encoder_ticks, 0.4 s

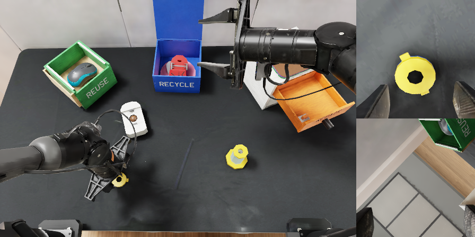R joints 15 90 -67 79 48 33, 366 -46 313, 38 86 -34, -71 4 -70, 75. L joints -38 91 -33 1 36 -100, 172 179 45, 1 0 -100, 89 -46 1, 52. Camera -1 -5 718, 44 3 -90, 0 -100 -3
2214,3076,1283,2942,2594,2426,75,1617,3082,1674,2058,2456,905,52

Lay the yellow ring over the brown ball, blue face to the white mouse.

2214,3076,1283,2942,2594,2426,75,1618,3090,1683,2058,2448,899,53
